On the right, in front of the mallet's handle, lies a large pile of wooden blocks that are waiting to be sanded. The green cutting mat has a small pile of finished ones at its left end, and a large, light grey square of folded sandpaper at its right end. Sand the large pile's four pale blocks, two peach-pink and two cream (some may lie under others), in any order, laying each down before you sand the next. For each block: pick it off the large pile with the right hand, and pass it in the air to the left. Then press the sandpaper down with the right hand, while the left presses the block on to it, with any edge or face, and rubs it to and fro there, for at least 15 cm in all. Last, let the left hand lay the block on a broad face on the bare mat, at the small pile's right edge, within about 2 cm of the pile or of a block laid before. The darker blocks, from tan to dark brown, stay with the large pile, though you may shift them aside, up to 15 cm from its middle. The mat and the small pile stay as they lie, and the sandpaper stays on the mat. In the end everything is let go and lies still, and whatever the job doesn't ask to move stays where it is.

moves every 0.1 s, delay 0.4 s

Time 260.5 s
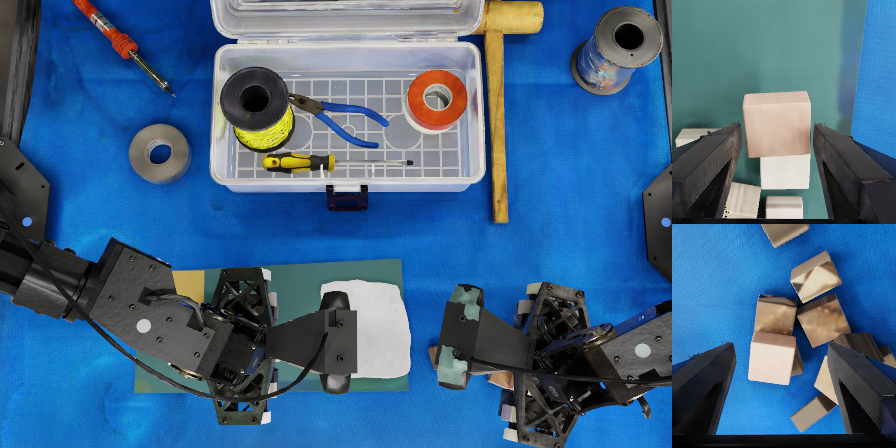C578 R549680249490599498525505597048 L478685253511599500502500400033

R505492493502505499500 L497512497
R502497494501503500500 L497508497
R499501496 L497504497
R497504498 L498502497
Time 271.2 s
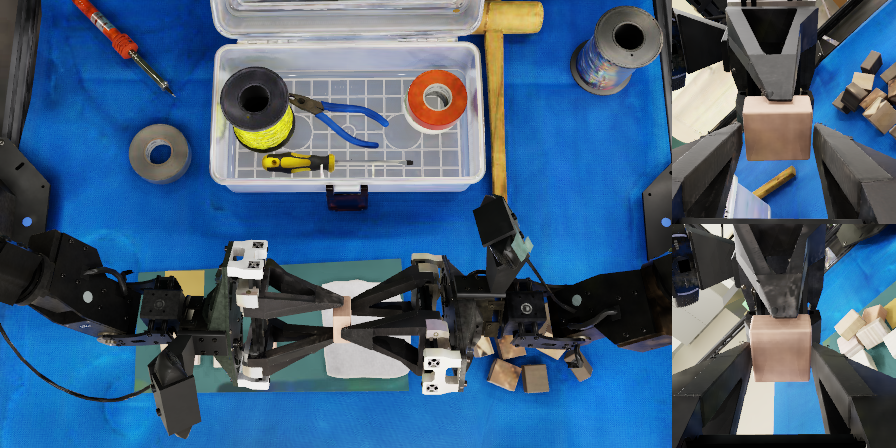C578 R500657260400502498500572569030 L500656260600501497498572430033

hold
hold
hold
hold
R503499500 L497500499
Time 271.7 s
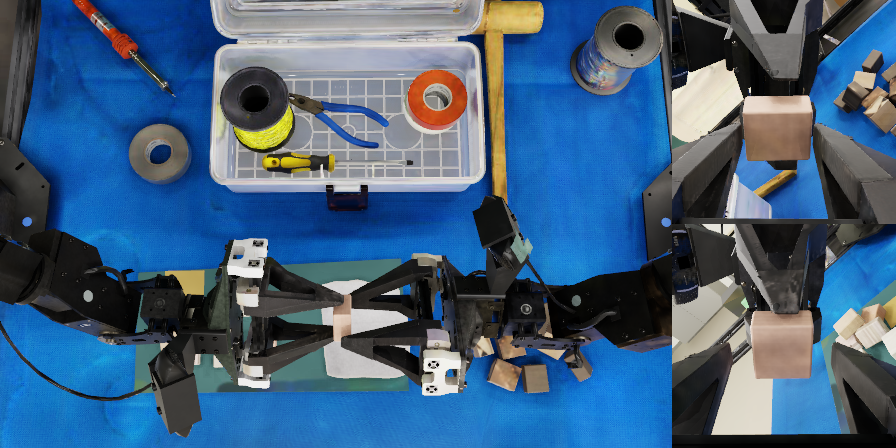C578 R500657260400503498500571570052 L500656260600501498498572430033

R505499500 L494500499
R511500500501499499500 L490500499499501500490
R517502501502498498500 L486499498498502500490
R517505502507497494500 L488503495495503504490
R515510502512496489500 L491507494493504507490
R511514501515494486500 L497512493491505509490
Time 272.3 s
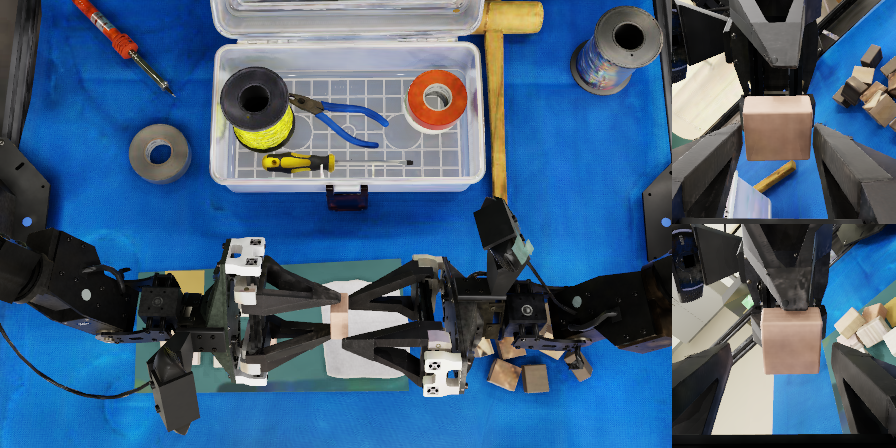C578 R501658260400503498500571570052 L499657261600502498498572430033

R509517502515493485500 L500515493491505510490
R507520504515493485500 L503517495491504512490
R506521506515492485500 L504517496490503512490
R506521507515492485500 L506515496490502511490
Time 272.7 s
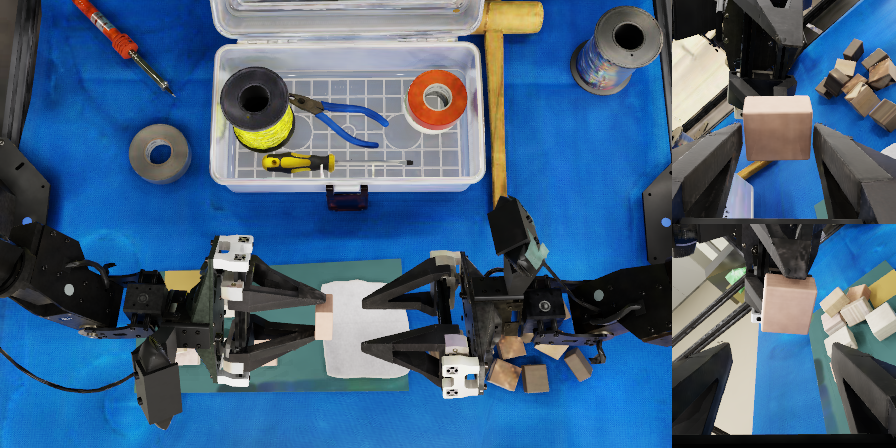C578 R505660259401512494502564577052 L496659260600507495492566426033

R506520506514491485500 L507513494490502511490
R505518505513490485500 L508514494490502511490
R503516504513489486500 L508516494490501512490
R503516505513489486500 L508518495490501512490
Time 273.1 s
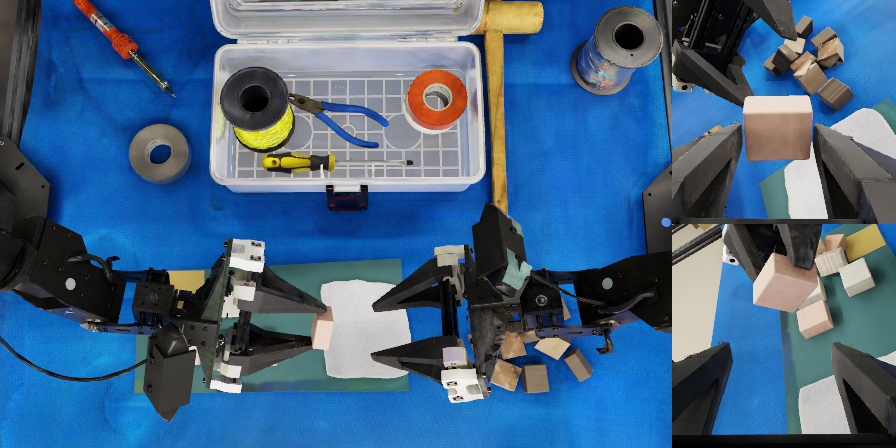C578 R508668258406532487503547588052 L495666258597521488478555419033

R503516505512489486500 L508519494490500513490
R503517504512489486500 L508518495491500513490
R503518505512489485500 L508518495491500514490
R503521505513489485500 L508519495491499514490
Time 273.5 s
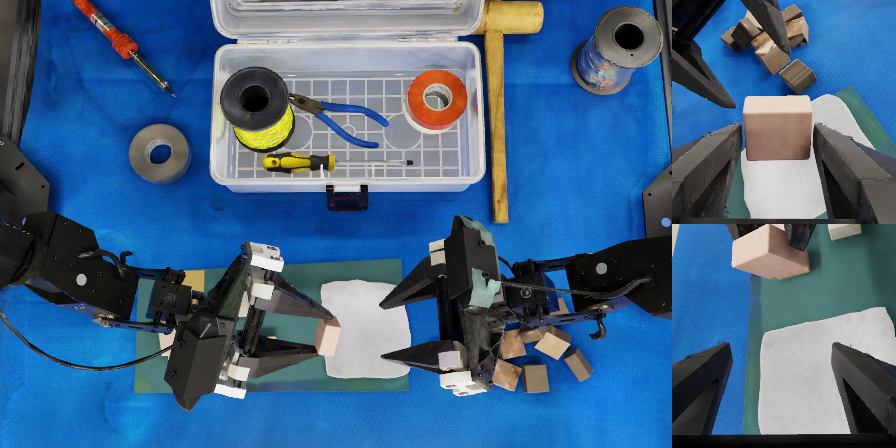C578 R511677258418554481496529596052 L497673256592535483469537412033

R503521506513490485500 L508518495491498514490
R503521506513490485500 L508516495491498513490
R503519506512491486500 L508515495492498513490
R502515505509494489500 L507513497495498510490
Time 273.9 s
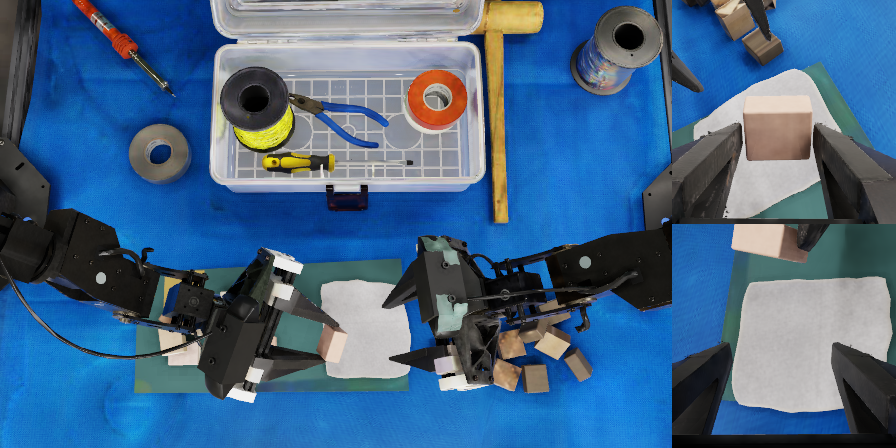C578 R513683258432570479485515598052 L498680254585549478465519408033

R501513505506496491500 L506511498497499507490
R499512504503498495500 L505510498498500504490
R498511504 L505509499
R497510504 L506508500
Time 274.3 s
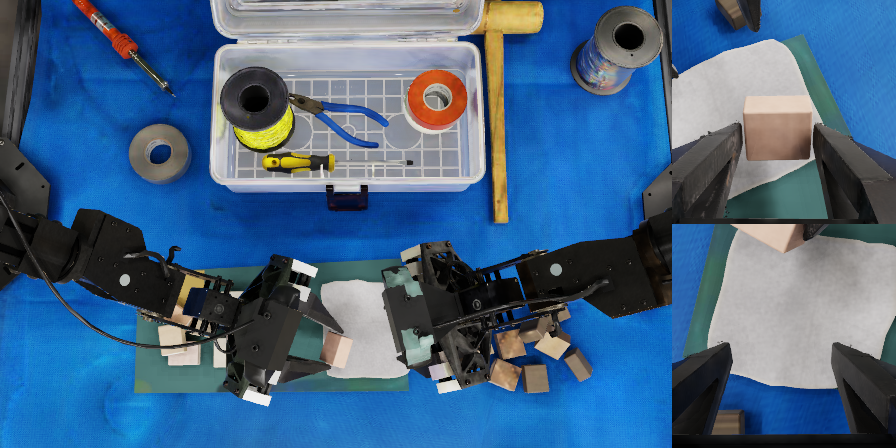C578 R515690259448583482473504596052 L499686253576560475467503406033

R497506504 L506504500
R498506505 L506503500
R499506505 L505503500
R499507505 L504504500
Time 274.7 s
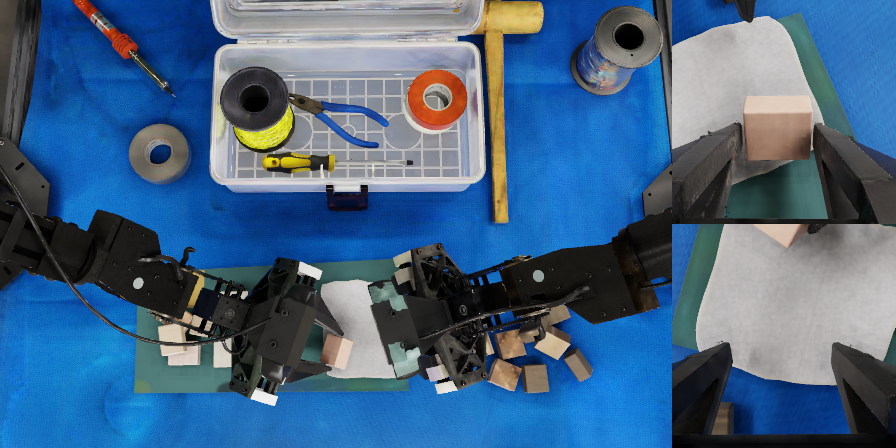C578 R516694259452586483470502595052 L499691252573563474467500406033

R500507506 L503505501
R502506506 L502505501
R503507507 L501506501
R504507507500503498500 L500505502
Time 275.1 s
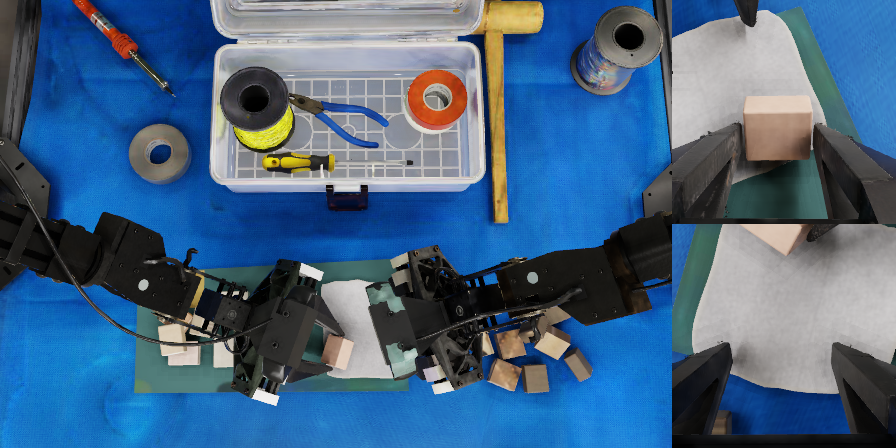C578 R515695259451586483470502595052 L499692252574562474467500406033

R504507506 L500505502
R504506506 L500505502
R504506506 L500505502
R504506506 L500505502
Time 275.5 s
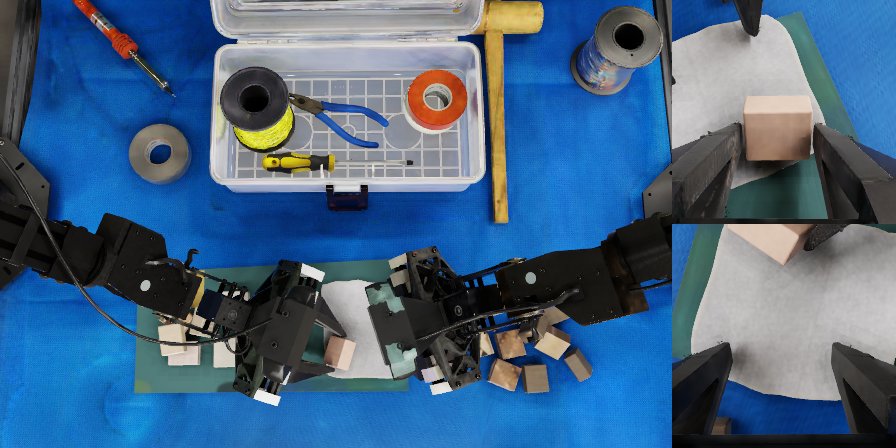C578 R514696259450585483470502595052 L500692252575561474467500406033

R505506505 L500505502
R504506505 L500505502
R504505505 L500504502
R502505505 L500503510501498501490
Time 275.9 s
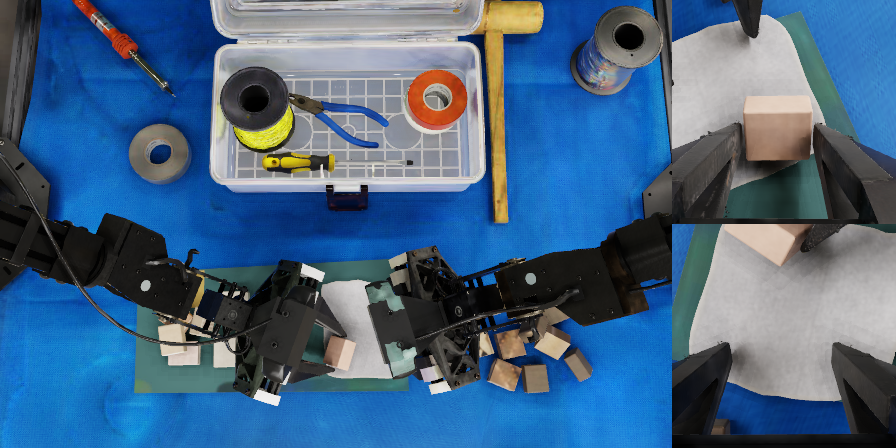C578 R514696259450585483471502596052 L500692252575561474467500406033

R501505505 L500503519501496501490
R501505505 L501503532501493501490
R501505505 L501503543501490501490
R501505505 L500504543501490501490
R501505505 L499504538501492501490
R502505505 L498503514502498501490
R502505505 L497503494502502501490
R502505505 L497504475501507501490
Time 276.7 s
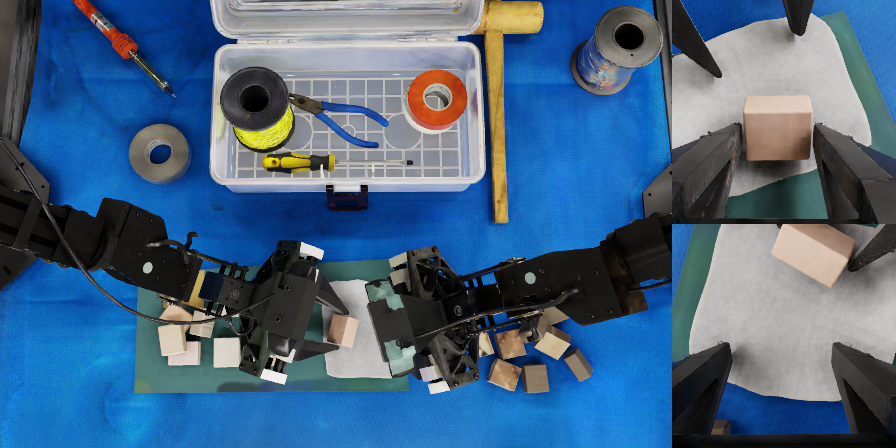C578 R514696259450585483472503596052 L501692262577560480475499403033

R502505505 L497504461501510501490
R502505505 L496504464501509501490
R502505505 L496504464501509501490
R502505504 L497503468501508501490
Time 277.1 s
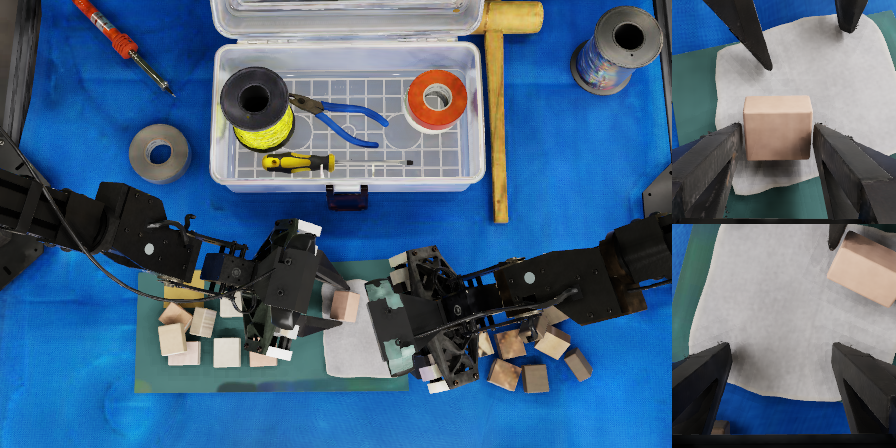C578 R514696259450585483472503596052 L501692265578560482478500403033

R502505504 L498504484501504502490
R502505505 L497504502501500502490
R502505505 L498504521501496501490
R503505505 L498503535501493501490
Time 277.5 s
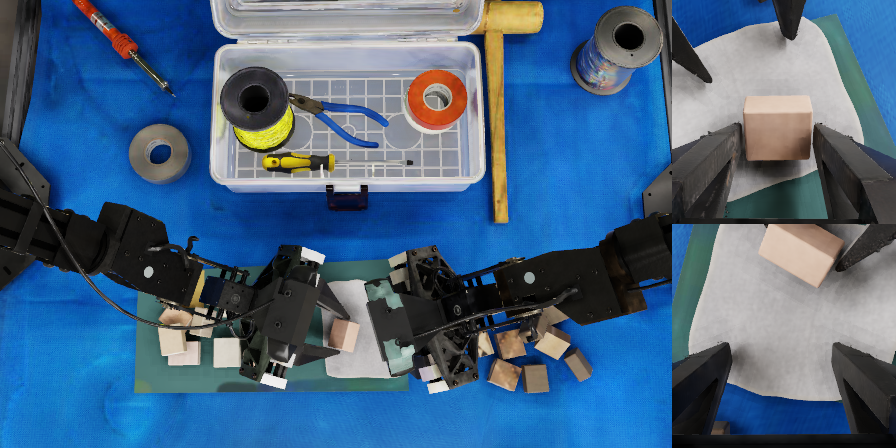C578 R514696259450585483472503596052 L501692256576560476471500404033

R502505505 L498504533501493501490
R503505505 L499503533501493501490
R502505505 L497504530501494502490
R502505505 L497503513501498502490
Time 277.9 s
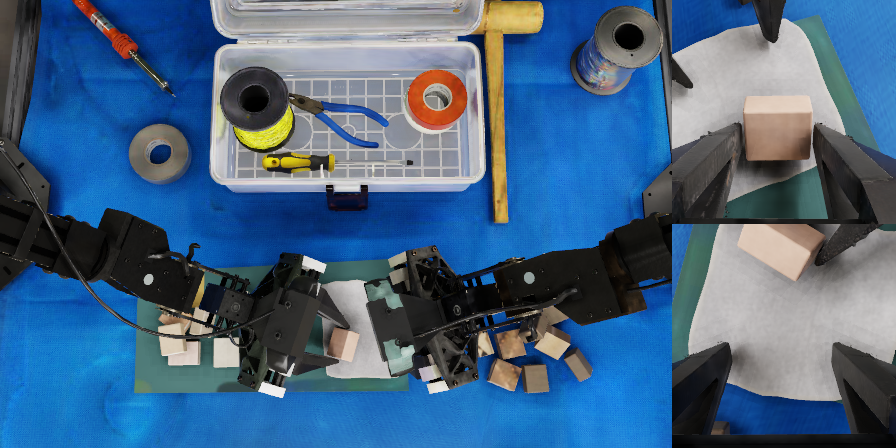C578 R514696259450585483472503596053 L501692257576560477471500404033

R502505505 L497504496501501502490
R503505504 L497503475501506501490
R502505505 L497503462501509501490
R503505505 L497503464501509501490
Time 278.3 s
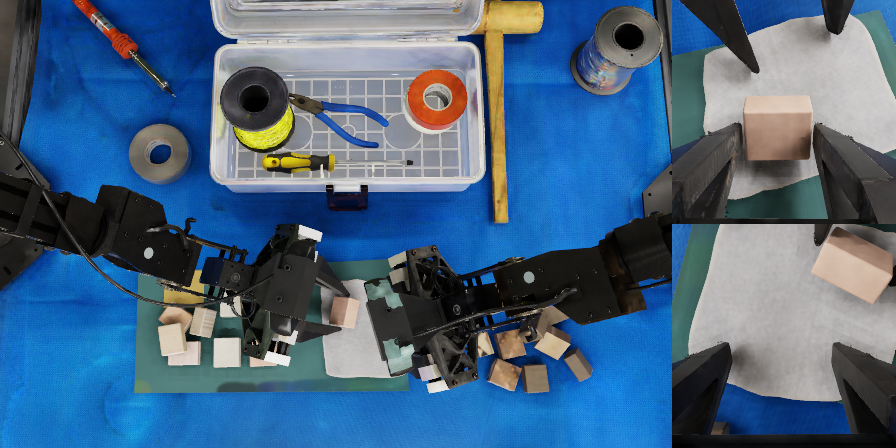C578 R514696259450585483472503596053 L501692265578560482477500403033

R503505504 L496504465502509501490
R503505504 L498504468502509501490
R503505505 L498504484501505501490
R503505504 L496504502501501501490
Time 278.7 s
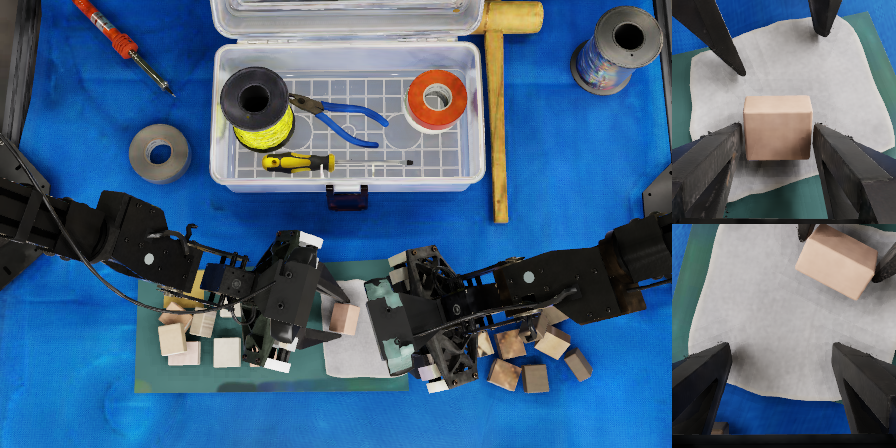C578 R514696259450585483472503596053 L501692260577561479474499403033

R503505504 L497503522501496501490
R503505504 L498504535501493501490
R503505504 L498504533501493501490
R503505504 L498504531501493501490
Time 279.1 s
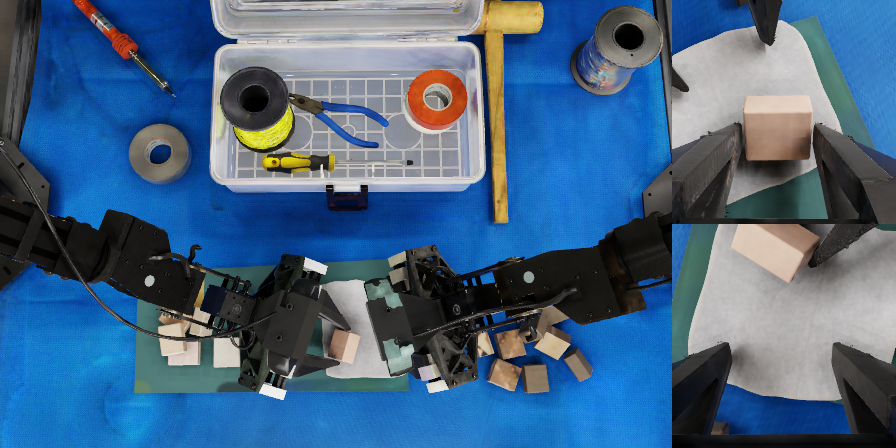C578 R514696259450585483472503596053 L501692254575561475469500405033

R503505504 L497504530501493502490
R503505504 L497502523501495502490
R503505504 L498499516501497501490
R501500504 L498491508501499502490
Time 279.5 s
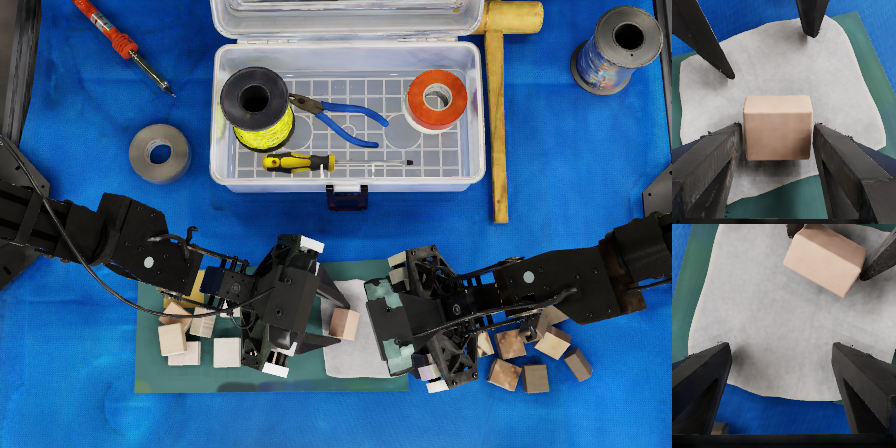C578 R514696259450585483472503596053 L501692262577560480475500403033

R500496503 L497485505
R503485503 L495477503500499506490
R505474503 L494473501500498510490
R512464502500499501500 L494476499500498512490
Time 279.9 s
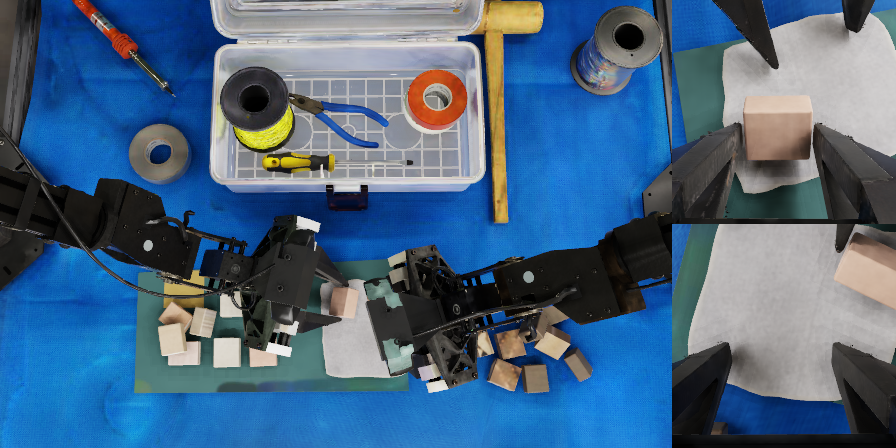C578 R514696259450585483472503596053 L500692267577561483479500402033

R519459500 L494481497500497513490
R524462500499499501500 L494486496499498512490
R529468498499497500510 L495488496500499511490
R533472497500496500510 L495490495500499510490
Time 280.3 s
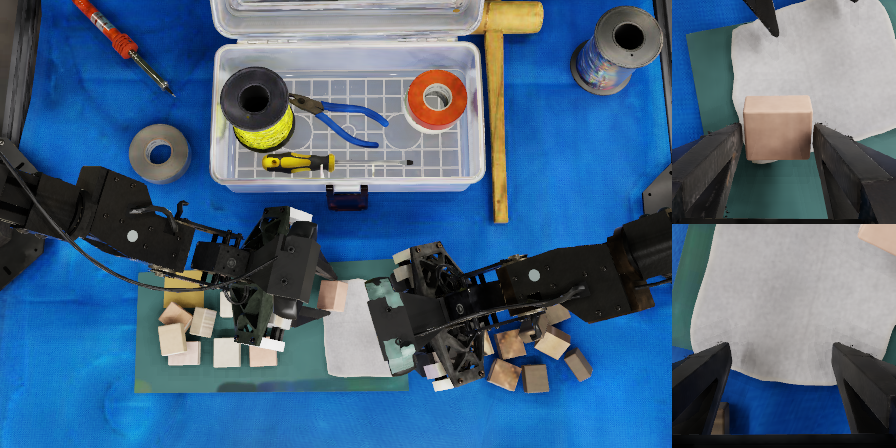C578 R516693260453587484472502596053 L497687268570570485481498402033

R535473496500496500505 L495489494500498510490
R527481496500497500500 L498489494500499506490
R529483497499497500500 L498490494500500507490
R534484498499496500500 L497490495501499508490
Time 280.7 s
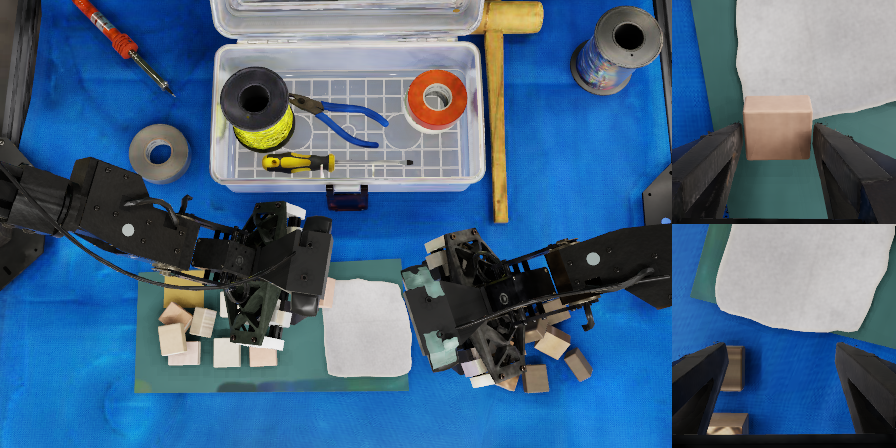C578 R526681261454587483469502595061 L493686269555583488486495401033

R538482497500495500500 L495490494501499510490
R529486496500496500500 L497492494500500507490
R529488497500495500500 L497493494501499508490
R533487498500495500500 L496493495501498509490
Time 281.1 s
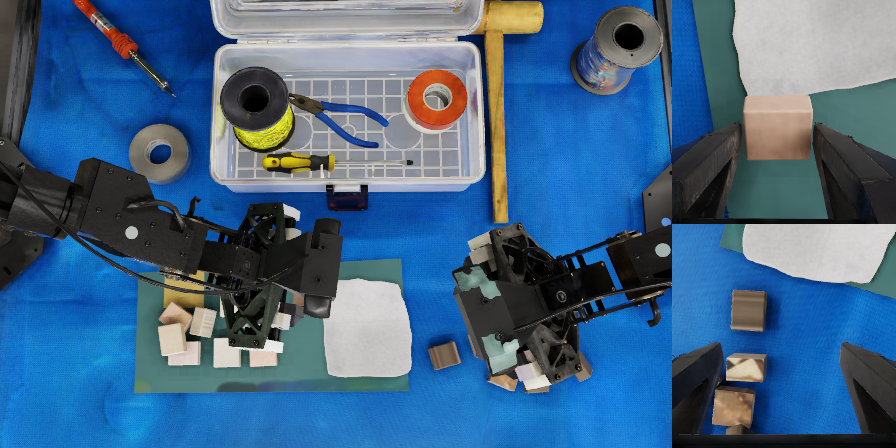C578 R537675261455587482466502594062 L490685269544589490490494401033

R539485498500494499500 L494494494501498511490
R530488497500495499500 L496495495501499508490
R530490498500494499500 L494495495502499511490
R532489498500494499500 L492496495502498514490
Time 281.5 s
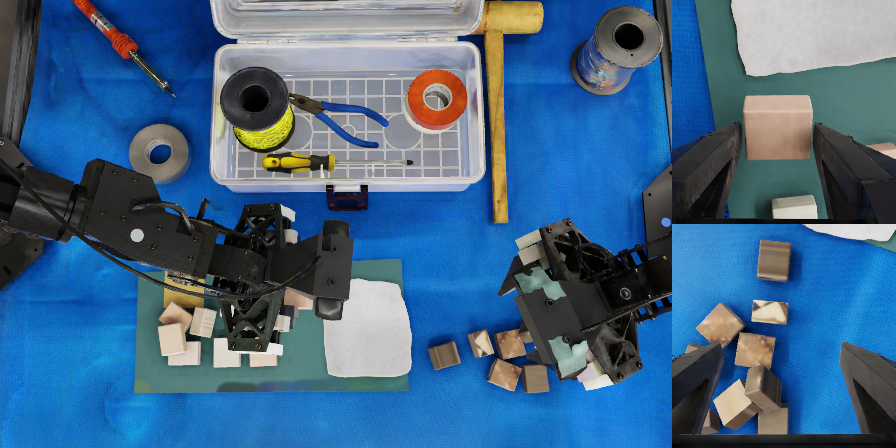C578 R548670261456588479460502592062 L487684268533594493494494400033

R528490498500494499500 L493496495502498512490
R520493498500495499500 L494498495503498512490
R514496499500497499500 L494499494503498513490
R508498498 L494506495502499510490
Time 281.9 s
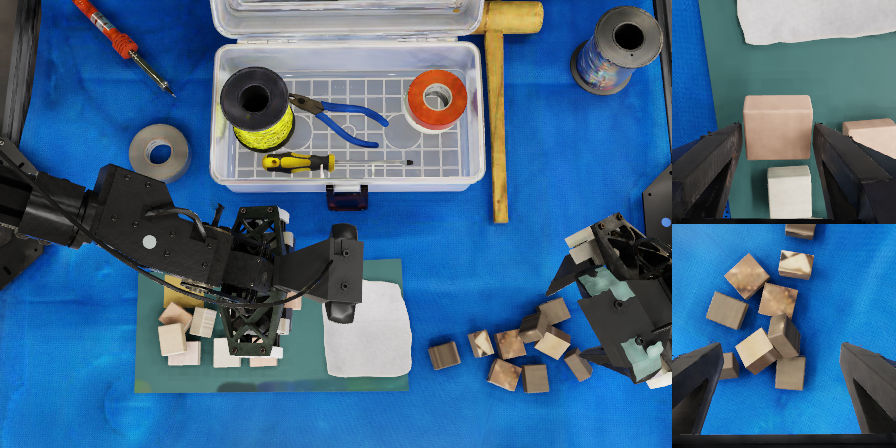C578 R560665260458588477454502589062 L483684268518598496498496400033

R504499497 L497510496501500505490
R501500498 L500507496
R501501499 L501507496
L500508496
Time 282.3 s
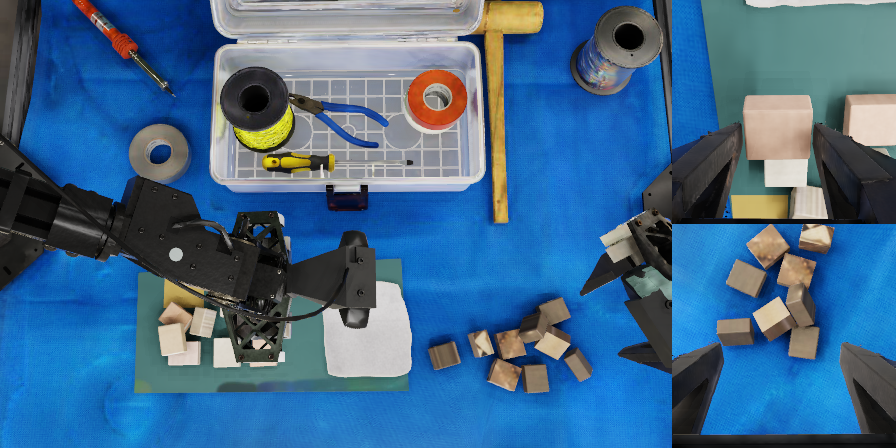C578 R565663260460588475450502587062 L480686268503600500502500400033

L499509496
L498509497
L498507497
L498507497
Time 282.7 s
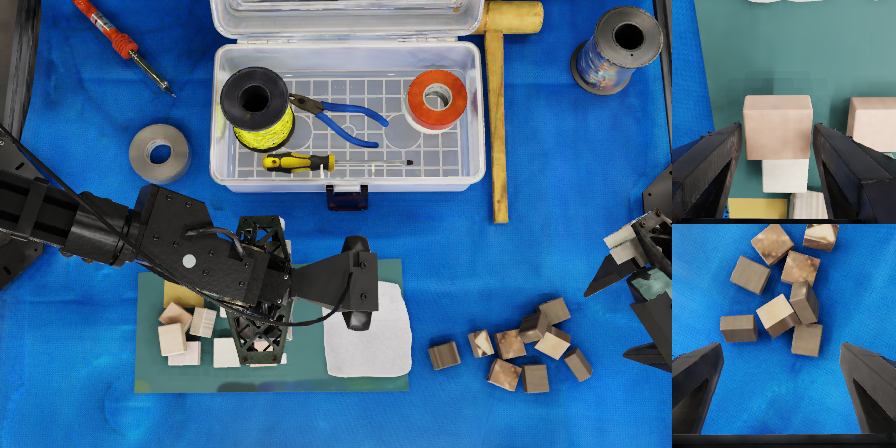C578 R566663260460588475450502586062 L480688267502600500503500400033

L498507497
L498506497
L498503497
L499501497
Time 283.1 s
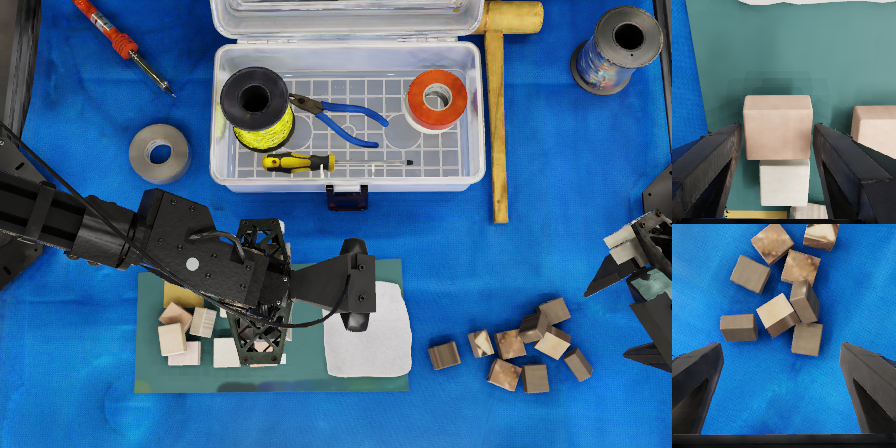C578 R566663260460588475450502586062 L479691267502600500503500400033

L499500497
L500500496
L500500496
L500500498
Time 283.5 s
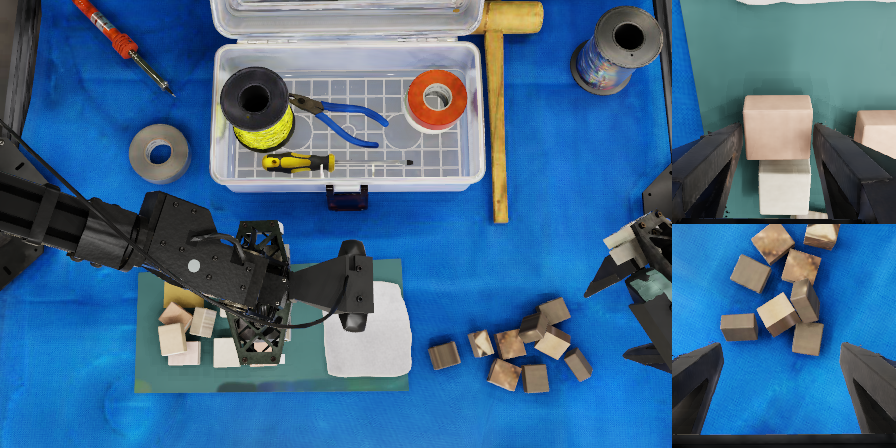C578 R566664260460588475450502586062 L479693267502600500503500400033

hold
hold
hold
L500499499500500500515
L501499500500500500515
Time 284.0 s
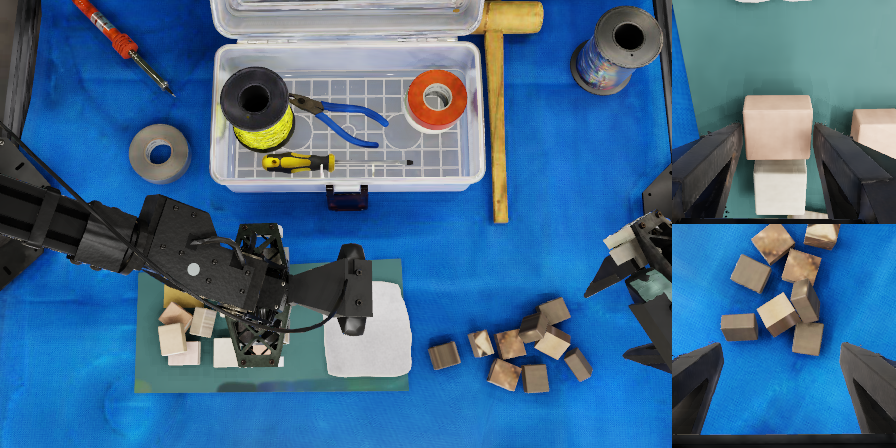C578 R566664260460588475450502586062 L479694267501600500502500400033

L500500500500500500512
hold
hold
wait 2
L501498500
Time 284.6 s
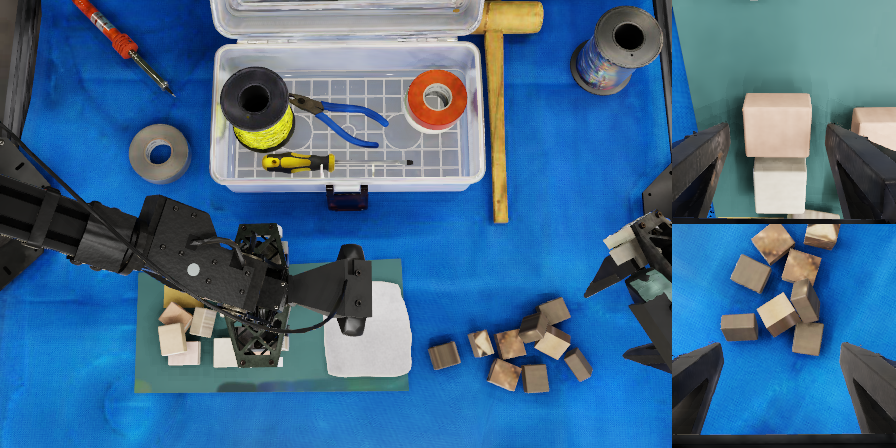C578 R566664260460588475450502586062 L479694267501600500502500400046

L501497500
L503488499
L505479499
L503465498500501498500
L501455498499501496500
L494446496497504490509
L487443496496506485509
L478442495495508481512
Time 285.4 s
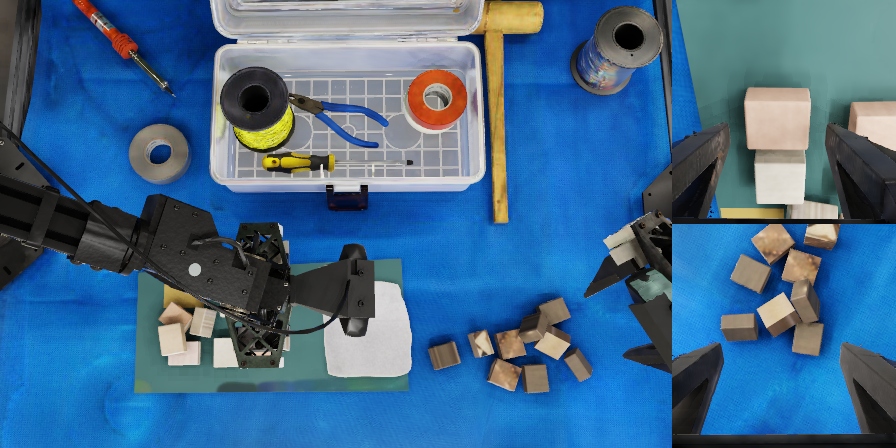C578 R566664260460588475450502586062 L479691267499600501502501400046

L472445494495510480508
L476456495496509482505
L481467496497507486500
L489484498498504493500
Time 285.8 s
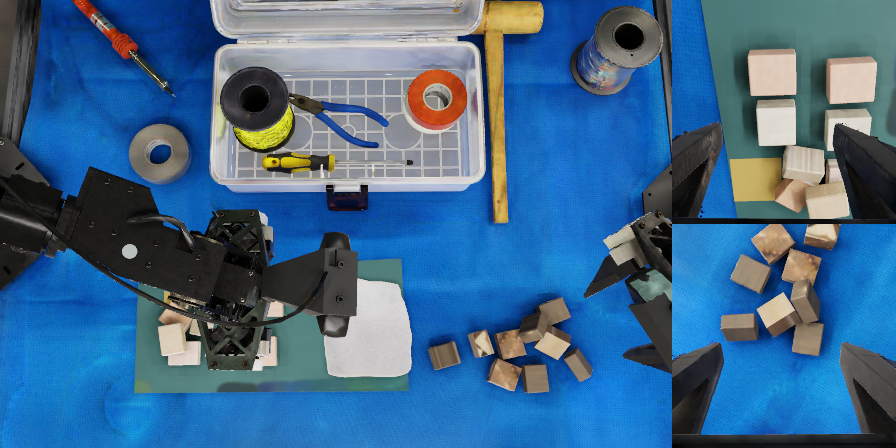C578 R566664260460588475450502586062 L475670265515599496496497400058

L495494500499502497500
L498501501
L499502501
L499502501
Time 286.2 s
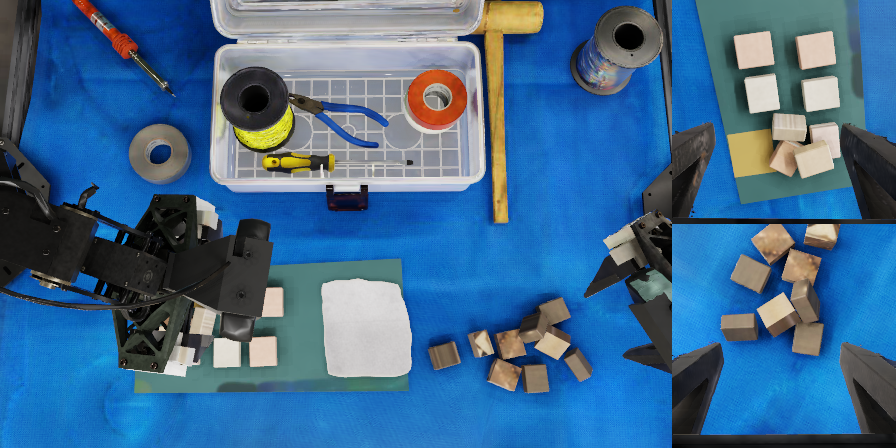C578 R566664260460588475450502586062 L469658264531595490487493401062

hold
hold
hold
hold
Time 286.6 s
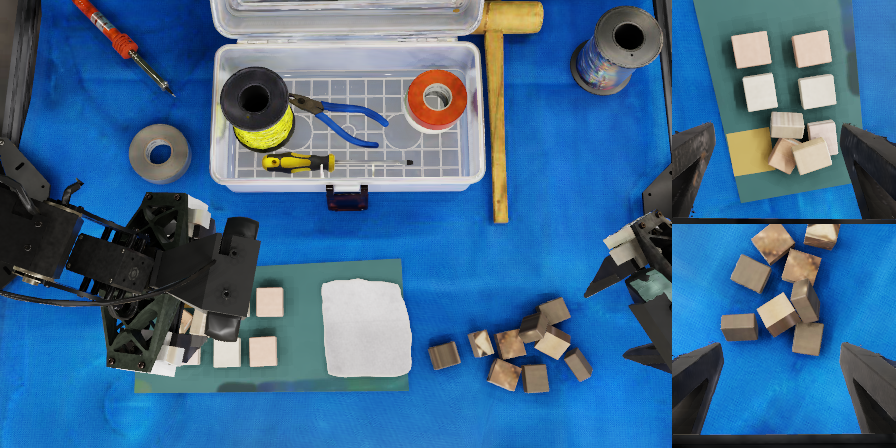C578 R566664260460588475450502586062 L468657264532594489486493401062

hold
hold
hold
hold
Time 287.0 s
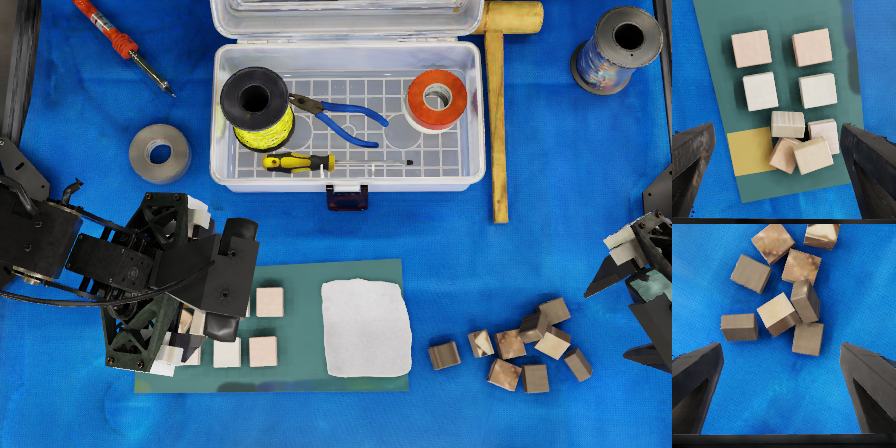C578 R566664260460588475450502586062 L468657264532594489486493401062

hold
hold
hold
hold
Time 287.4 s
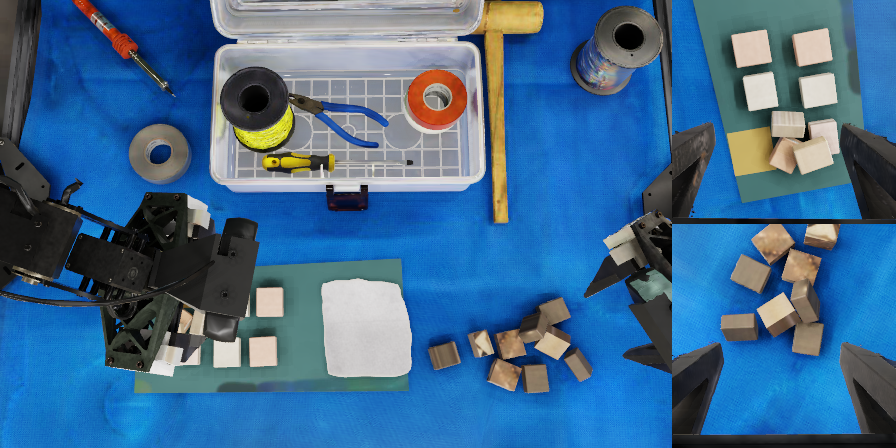C578 R566664260460588475450502586062 L468657264532594489486493401062

hold
hold
hold
hold
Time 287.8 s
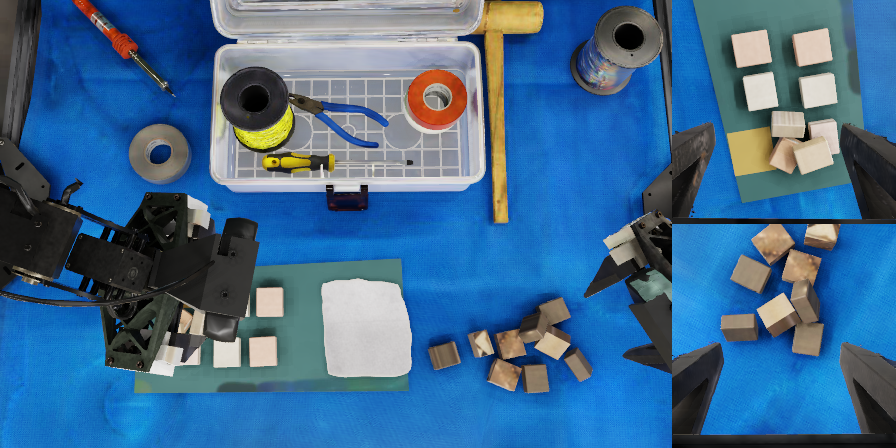C578 R566664260460588475450502586062 L468657264532594489486493401062

done
